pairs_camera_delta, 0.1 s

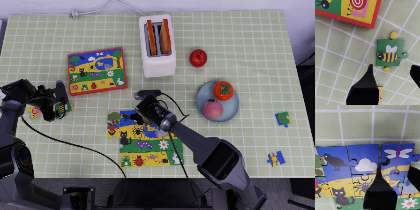R -28 61 841, 1 26 97, 100 -3 0, 49. L -417 11 841, 1 26 97, 38 89 -24, 68. Camera 848, 0 -25 -97

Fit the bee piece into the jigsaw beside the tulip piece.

R: position x=-1 y=-3 z=-4 rotation rx=+0.8 ry=-0.4 rz=+0.2 grip=-6 | L: position x=-2 y=-2 z=+2 rotation rx=+0.4 ry=-0.4 rz=+0.6 grip=+1
